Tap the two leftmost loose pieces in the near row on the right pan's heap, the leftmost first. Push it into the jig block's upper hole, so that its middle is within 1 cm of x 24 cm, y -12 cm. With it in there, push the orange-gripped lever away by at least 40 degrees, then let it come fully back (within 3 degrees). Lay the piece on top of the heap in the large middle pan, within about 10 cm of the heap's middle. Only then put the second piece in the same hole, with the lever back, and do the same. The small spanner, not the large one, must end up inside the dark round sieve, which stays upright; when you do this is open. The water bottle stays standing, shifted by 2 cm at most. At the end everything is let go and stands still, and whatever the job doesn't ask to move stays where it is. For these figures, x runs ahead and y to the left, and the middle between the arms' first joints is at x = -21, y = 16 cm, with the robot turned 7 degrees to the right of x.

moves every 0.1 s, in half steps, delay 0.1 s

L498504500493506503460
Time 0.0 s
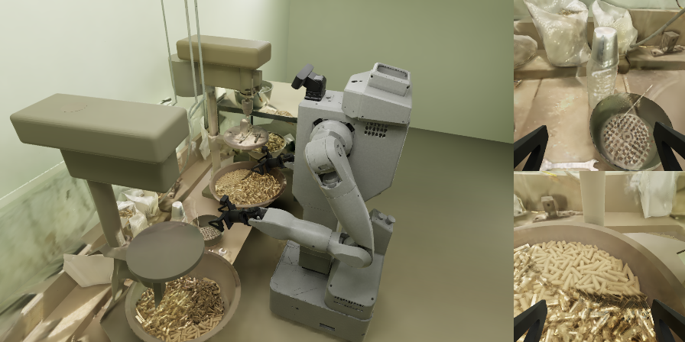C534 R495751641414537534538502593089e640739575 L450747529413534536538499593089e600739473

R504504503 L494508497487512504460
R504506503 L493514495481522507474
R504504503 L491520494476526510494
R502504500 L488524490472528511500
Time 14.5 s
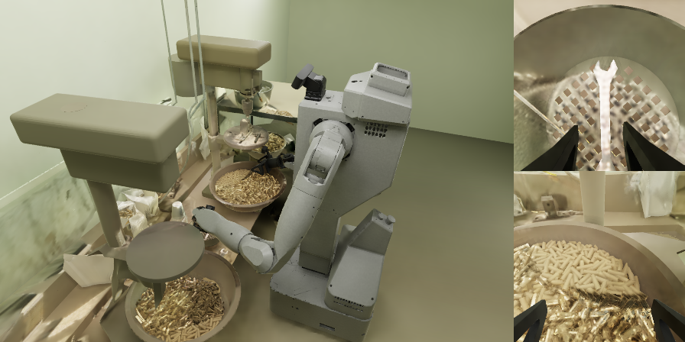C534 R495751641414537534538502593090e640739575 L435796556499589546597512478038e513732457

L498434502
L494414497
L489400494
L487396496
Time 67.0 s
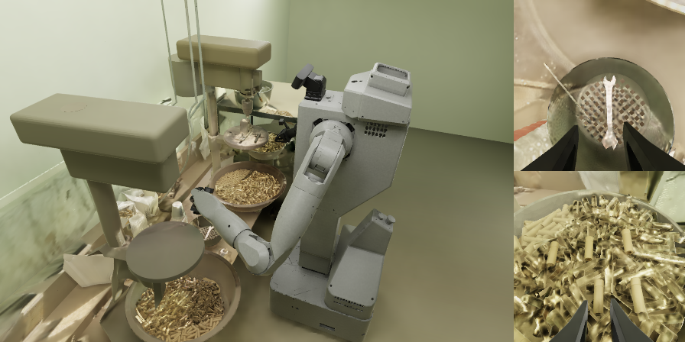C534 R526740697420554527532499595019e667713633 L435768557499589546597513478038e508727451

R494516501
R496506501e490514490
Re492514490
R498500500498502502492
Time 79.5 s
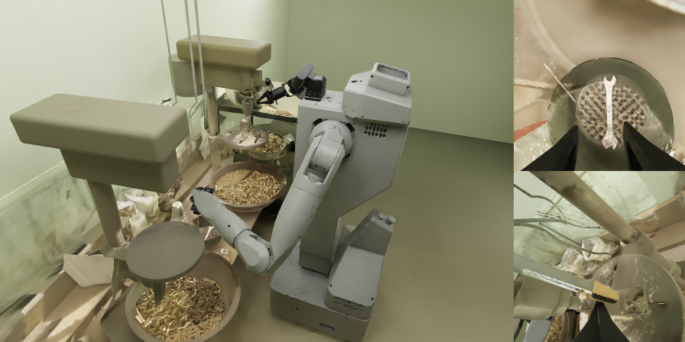C534 R497664661409538485519571568000e645690675 L435768557499589546597513478038e508727451

R467488502
R471484501
R468484498
R467484504
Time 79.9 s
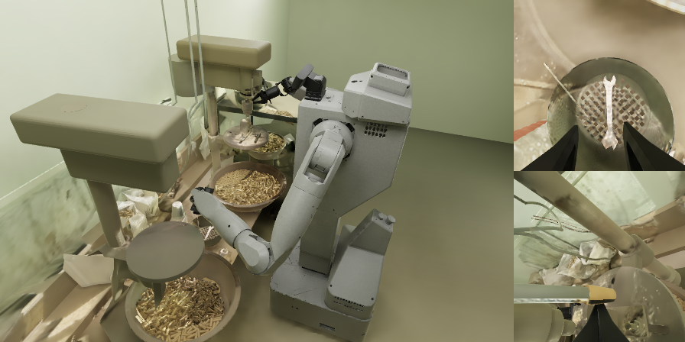C534 R489665664409538485519571568000e640683681 L435768557499589546597513478038e508727451

R476482498e475484518
R481482495e478496510
R483478493
R485480493
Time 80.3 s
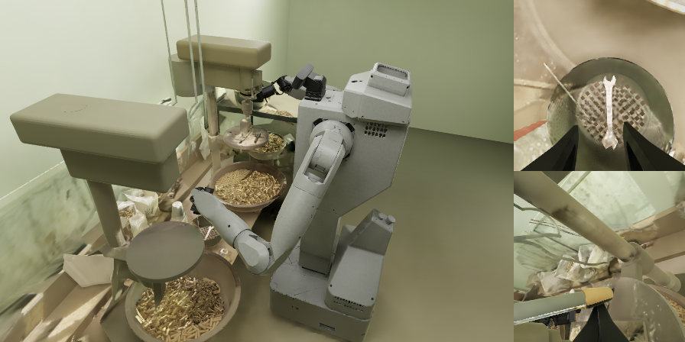C534 R484664666409539486519570569000e636679685 L435768557499589546597513478038e508727451

R485482493
R485482493
R487482494e483500507
R489484492e484510501
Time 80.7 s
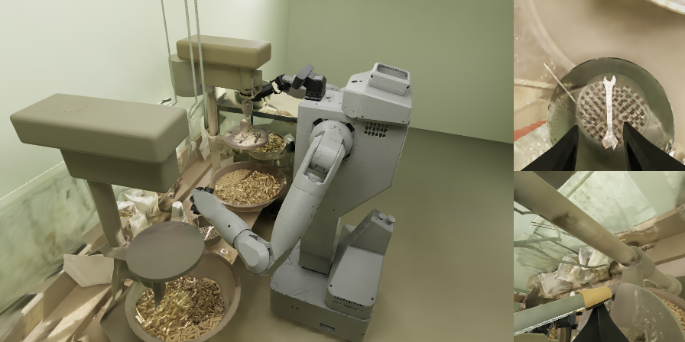C534 R481663667409539486519570569000e634676687 L435768557499589546597513478038e508727451

R494480489
R498482486
R500486486
R500486488
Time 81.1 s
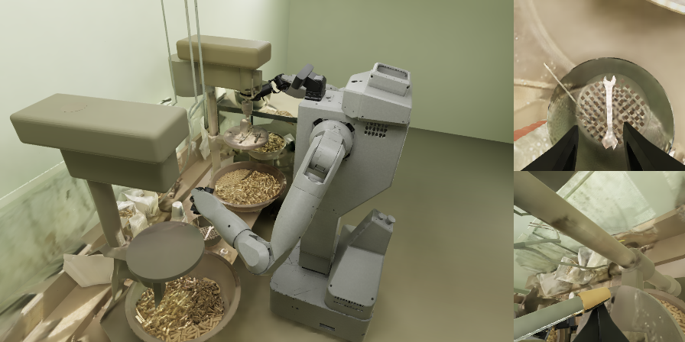C534 R480663668409540486520570569000e632677687 L435768557499589546597513478038e508727451

R500486486
R500486486
R500488488
R499490492
R499492492
R501496494
R501498496
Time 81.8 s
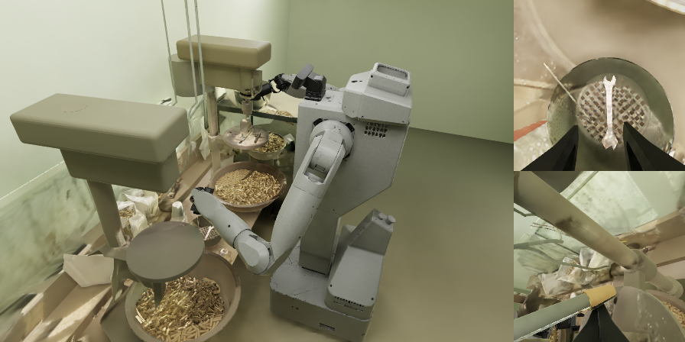C534 R480662667409539485519570569000e632677687 L435768557499589546597513478038e508727451

hold
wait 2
R520508491
R540516483
R555522477
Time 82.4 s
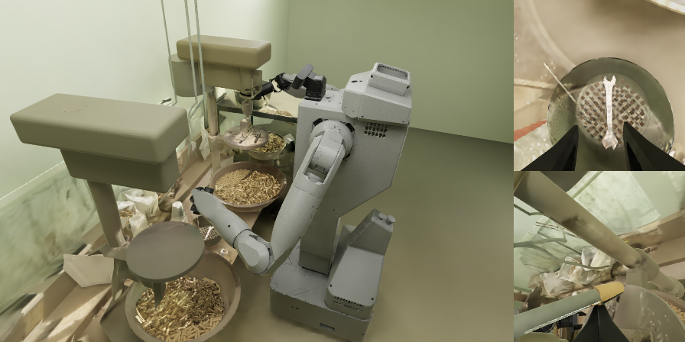C534 R483660665408537485517570570000e633680685 L435768557499589546597513478038e508727451

R559532478e532584445
R561520476e532572447
R563512479
R565506479
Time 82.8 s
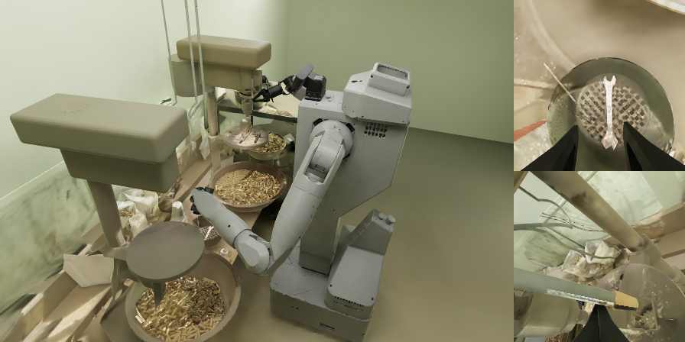C534 R494661659408536484515570569000e639693676 L435768557499589546597513478038e508727451

R553510485
R540512491e566464485
R530540479507504495526e562468482
R530558455519506495526e554492469
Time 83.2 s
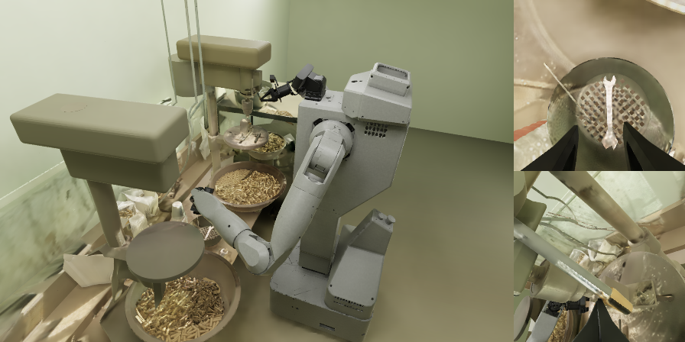C534 R504659657407534485515571569005e647697670 L435768557499589546597513478038e508727451

R523556459517504493517
R508554455515502497500
R492556464524508500500
R493548456522506500500
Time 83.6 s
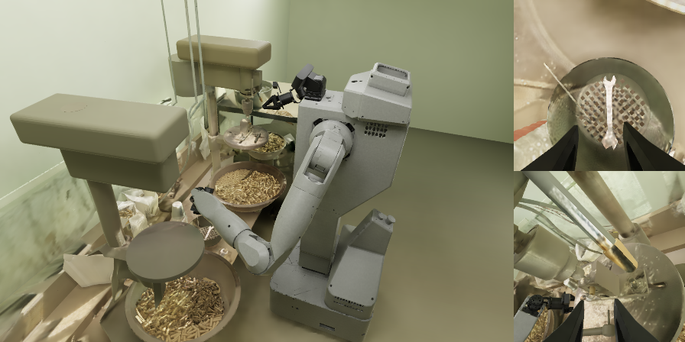C534 R506668650407535495518560578025e653696666 L435768557499589546597513478038e508727451

R495548450523504498500
R491552456529506499500
R493552458523504498500
R486540465518504499500
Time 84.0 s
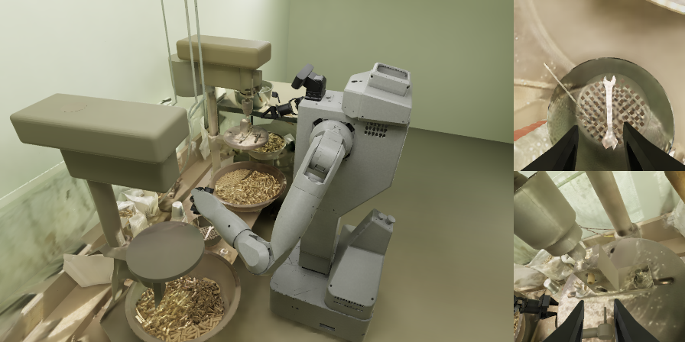C534 R504676640406533504520546586025e653694667 L435768557499589546597513478038e508727451

R477534480518506499500e462472544
R475528481517502497500e455470547
R477514490514502500500
R480508500508502499500
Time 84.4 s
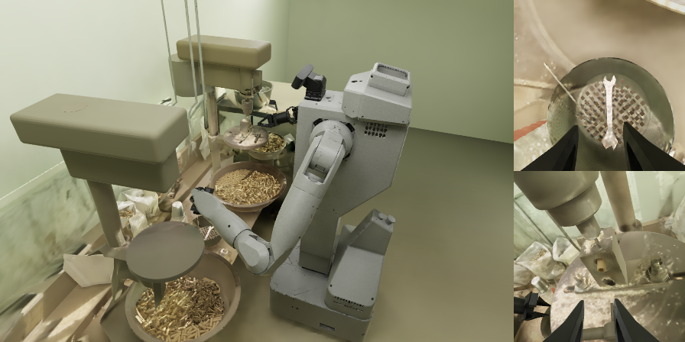C534 R500683634406532510522537590025e647690674 L435768557499589546597513478038e508727451

R483506507
R483504513
R486506510
R486508508
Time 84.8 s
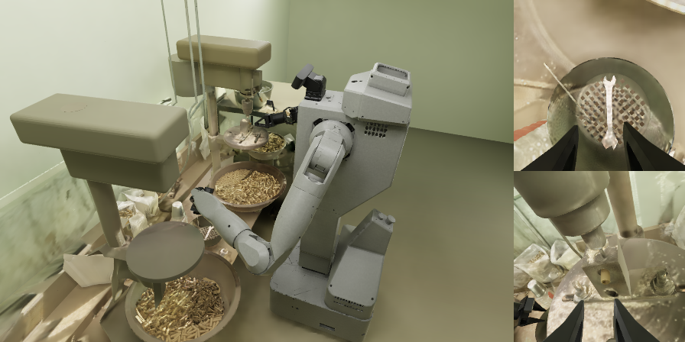C534 R496682635405531511522535591025e642687678 L435768557499589546597513478038e508727451

R486506508
R486506508
R492506509
R499508508
